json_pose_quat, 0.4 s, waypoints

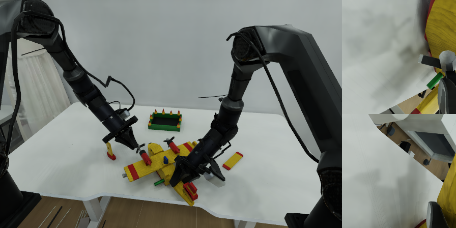R 180 -39 43, -40 58 -71, -41 58 71, 30. L 282 124 93, -13 -61 -78, 14 -79 60, 7. Camera -175 -57 511, 85 9 -52, 11 -99 0
{"right": {"position": [0.180, -0.039, 0.043], "rotation": [0.113, 0.280, -0.881, -0.366], "gripper": 0.030}, "left": {"position": [0.282, 0.124, 0.093], "rotation": [0.322, 0.942, 0.046, -0.083], "gripper": 0.007}}

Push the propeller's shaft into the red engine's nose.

{"right": {"position": [0.181, -0.040, 0.043], "rotation": [0.115, 0.282, -0.880, -0.366], "gripper": 0.000}, "left": {"position": [0.280, 0.122, 0.094], "rotation": [0.318, 0.944, 0.043, -0.082], "gripper": 0.000}}
